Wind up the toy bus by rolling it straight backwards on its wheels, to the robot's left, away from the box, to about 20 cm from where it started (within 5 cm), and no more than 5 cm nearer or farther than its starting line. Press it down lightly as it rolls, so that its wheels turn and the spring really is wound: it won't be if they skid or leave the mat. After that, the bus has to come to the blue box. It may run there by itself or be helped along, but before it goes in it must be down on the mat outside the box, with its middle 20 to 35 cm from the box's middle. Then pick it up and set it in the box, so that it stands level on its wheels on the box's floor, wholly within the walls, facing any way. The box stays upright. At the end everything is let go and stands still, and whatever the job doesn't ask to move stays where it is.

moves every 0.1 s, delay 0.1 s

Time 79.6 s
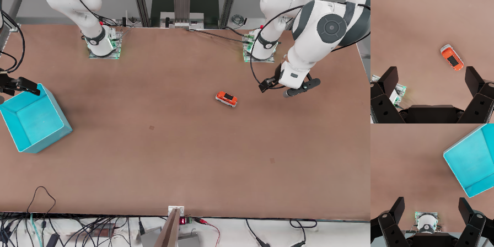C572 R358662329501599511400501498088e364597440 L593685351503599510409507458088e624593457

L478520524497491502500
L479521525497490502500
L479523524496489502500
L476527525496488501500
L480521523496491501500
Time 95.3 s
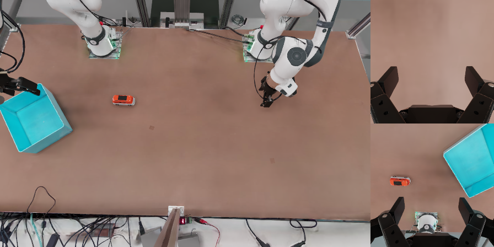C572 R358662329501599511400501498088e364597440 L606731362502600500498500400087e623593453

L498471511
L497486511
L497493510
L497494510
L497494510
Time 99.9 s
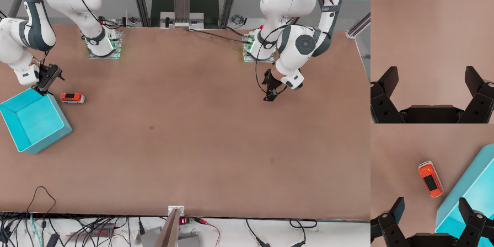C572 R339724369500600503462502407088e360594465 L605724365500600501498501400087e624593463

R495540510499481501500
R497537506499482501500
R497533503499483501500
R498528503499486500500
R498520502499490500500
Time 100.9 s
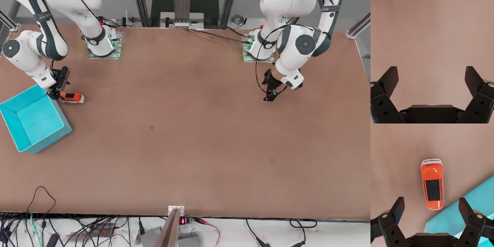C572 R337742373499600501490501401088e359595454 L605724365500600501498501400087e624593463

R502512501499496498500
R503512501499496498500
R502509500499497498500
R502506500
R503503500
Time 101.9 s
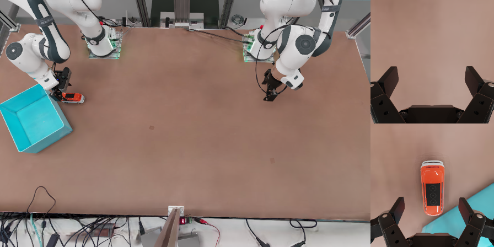C572 R337745373500600500494500400088e359595450 L605724365500600501498501400087e624593463

hold
hold
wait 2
R500511499
R500520498
R499523499
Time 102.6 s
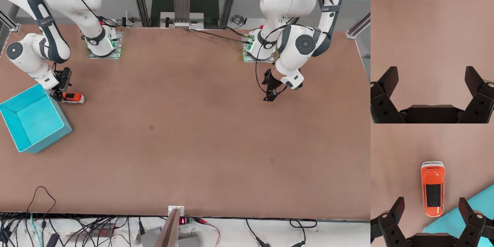C572 R338746373501600499494500400088e359595449 L605724365500600501498501400087e624593463

R498526499
R498524499
R499520498
R500516497
R500513495
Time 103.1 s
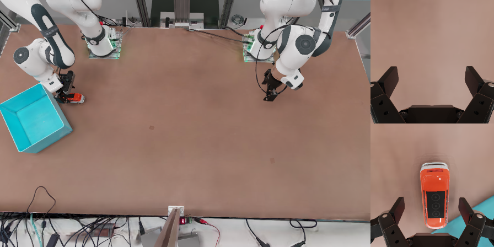C572 R337755374501600500494500400088e360598440 L605724365500600501498501400087e624593463

R501509494
R500508494
R500508494
R500509494
R500508494
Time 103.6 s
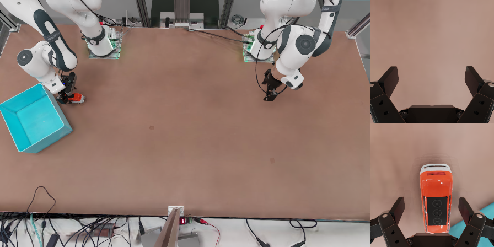C572 R337758374501600500494500400088e360599436 L605724365500600501498501400087e624593463

R499506494
R499504494
R499502494
R499501495
R499501495
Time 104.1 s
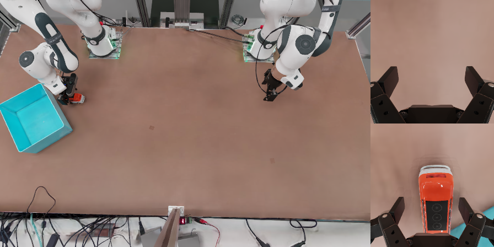C572 R337759373500600500494500400088e361600434 L605724365500600501498501400087e624593463

R499501496
R498501498
hold
hold
hold
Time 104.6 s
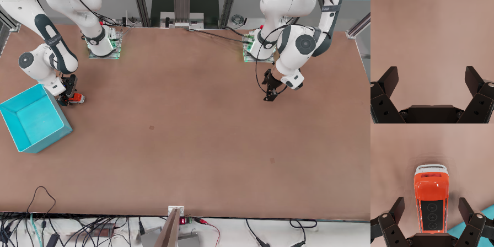C572 R337760372500600500494500400088e360600433 L605724365500600500498500400087e624593463

hold
R502499501
hold
hold
hold
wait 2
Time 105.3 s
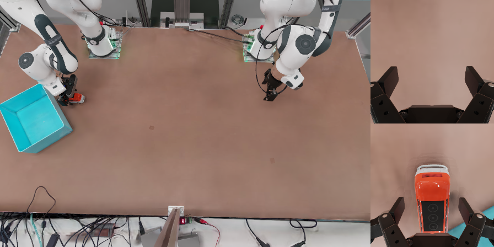C572 R337760372500600500494500400088e360600433 L605724365500600501498501400087e624593463

R501499500500500500460
R501499500500500500460
R500499500500500500460
R500499500500500500460
R500499500500500500460
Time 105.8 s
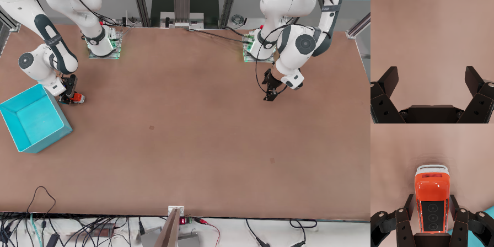C572 R337760372501600500494500400051e360600433 L605724365500600501498501400087e624593463

R500499500500500500460
R500499500500500500460
R500499500500500500460
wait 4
R505502500500496500490
R510504500500491500490
R517504500500487500490
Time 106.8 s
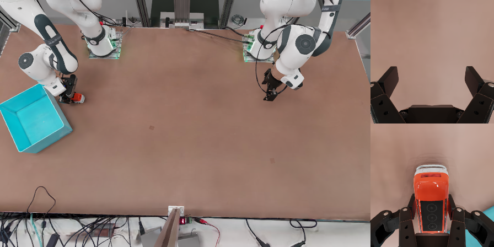C572 R337760372501600501497501400051e361600433 L605724365500600501498501400087e624593463

R521504501500486500490
R521504502500487501490
R519504504500489501490
R516503504499492501490
R515503504499493501490
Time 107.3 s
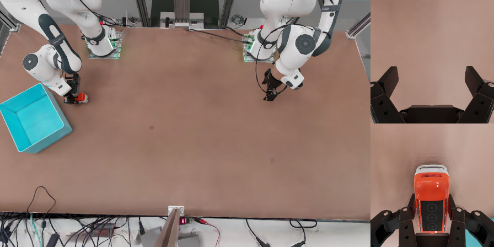C572 R343760372501600501509501400051e362600433 L605724365500600501498501400087e624593463

R514503505499494501490
R514503505499495501490
R513503505499495501490
R511503505499496502490
R508503504499497502490
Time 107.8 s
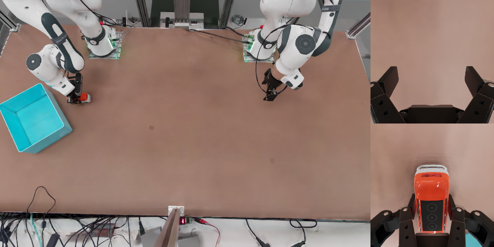C572 R347760372502600501512501401051e362600433 L605724365500600501498501400087e624593463

R506503504499498502490
R504503504
R503503504
R503503504
R503503504
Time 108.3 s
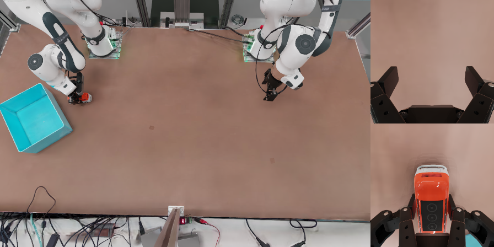C572 R348760372501600501514501401051e363600434 L605724365500600501498501400087e624593463

R502503504
R501503504
R500503504
R500503504
R500503504
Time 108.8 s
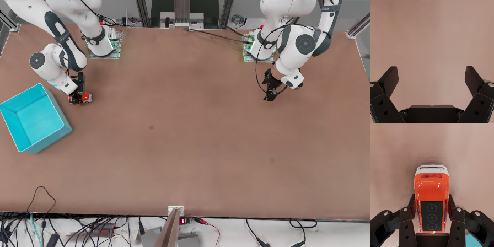C572 R348760372500600500514500401051e363600434 L605724365500600501498501400087e624593463

R500503504
R500503504
R500503504
R500503504
R500503504
R499493503
R499482503
R498466503
R498450502
R495432499
R492419496
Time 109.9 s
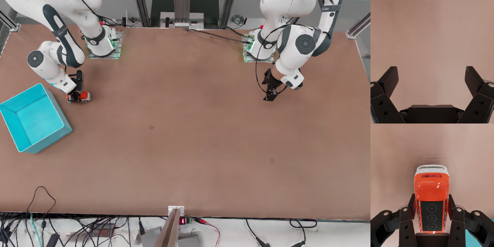C572 R348752373498600502515502401051e362597444 L605724365500600501498501400087e624593463

R486413492
R480411488
R471415483
R464420480
R455430473
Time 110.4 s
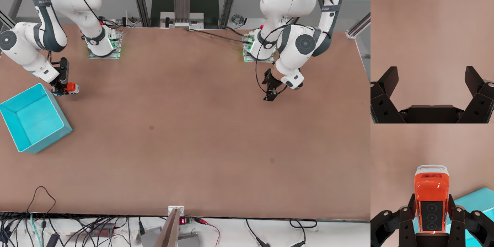C572 R344723369500600500513500401051e359594467 L605724365500600501498501400087e624593463

R448437468
R446454466
R447469466
R449482466502498500490
R463492472503498499490
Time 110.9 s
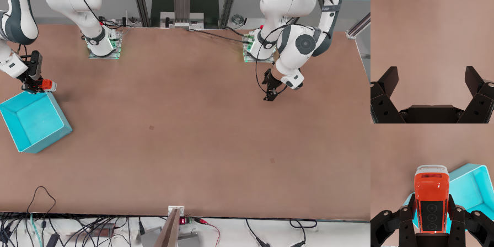C572 R328706360499600497512498401051e358594468 L605724365500600501498501400087e624593463

R465501471503498499490
R465506469503498498490
R461509466502498497490
R467506470501499497490
R467513469
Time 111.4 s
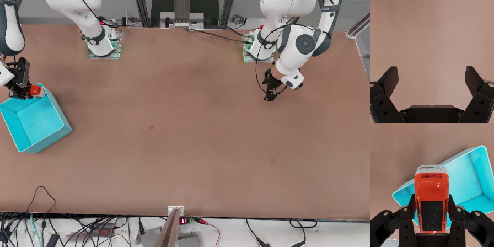C572 R318708353498600500513500401051e357594457 L605724365500600501498501400087e624593463

R468519469
R466524467499498497490
R471519472
R472521473
R475521474
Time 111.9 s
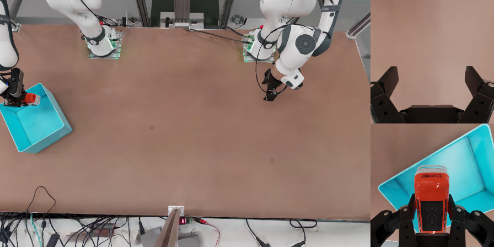C572 R308717346499600501513501401051e357597442 L605724365500600501498501400087e624593463

R478520475
R479519477
R483513481
R485511482
R488508483
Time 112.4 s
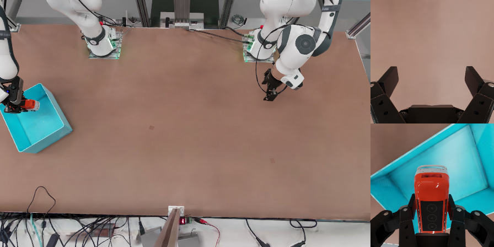C572 R303724343498600502513502401051e356600433 L605724365500600501498501400087e624593463

R489507484498499498490
R489507484498499498490
R490508484498499498490
R490508484498499497490
R490509484498498497490
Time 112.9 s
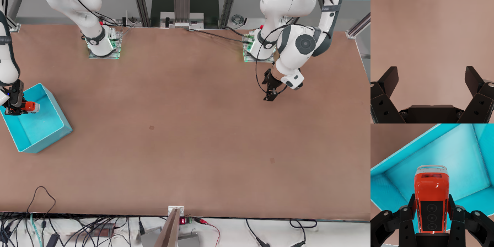C572 R301727342498600502513502401051e356602430 L605724365500600501498501400087e624593463

R491506485498498497490
R492504485498498497490
R493501486498499497490
R494500486497499497490
R495499487497499497490
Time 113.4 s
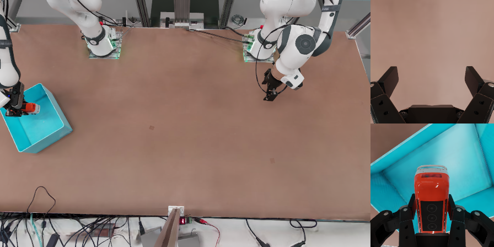C572 R300729341498600502513503401051e355603428 L605724365500600501498501400087e624593463

R495499488498498497490
R495500490498498498490
R496501493
R499501497
hold
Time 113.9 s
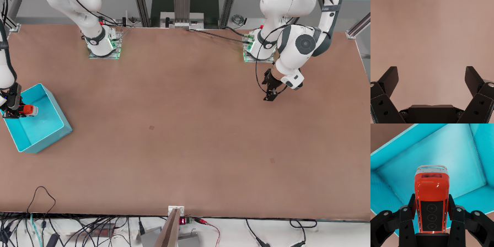C572 R299729338500600500514500401051e355604426 L605724365500600501498501400087e624593463

R502499501
R502499502
R502498502
R502498502
R501498502
R501498501
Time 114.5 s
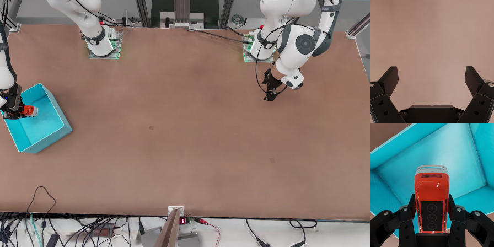C572 R299729337500600500515500401051e354605425 L605724365500600501498501400087e624593463

R501498501
R501498501
R501498501
R501509501
R501519501
R501534501
R499547501
R497557500
R496558500
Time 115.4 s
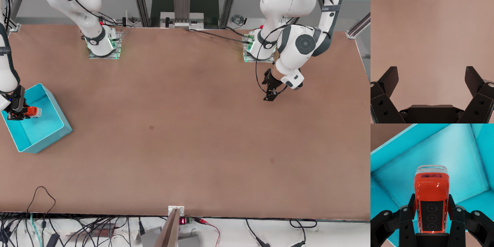C572 R300737338502600500515500401051e354607422 L605724365500600501498501400087e624593463

R495548500
R496540500
R496532499
R496526498
R496521498
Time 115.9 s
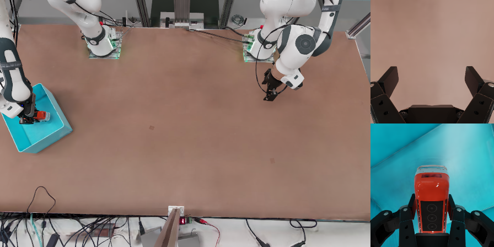C572 R300751338502600501514501401051e352612415 L605724365500600501498501400087e624593463

R496519498
R496518498
R496517497
R496517497
R496516497
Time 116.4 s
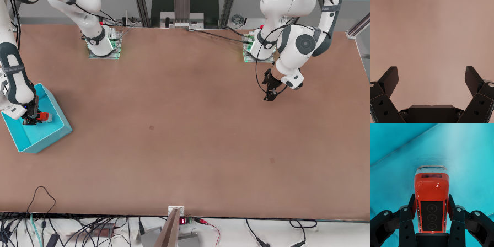C572 R300755338502600501514501401051e352614413 L605724365500600500498500400087e624593463

R495515497
R495515497
R495513497
R495511497
R495509496
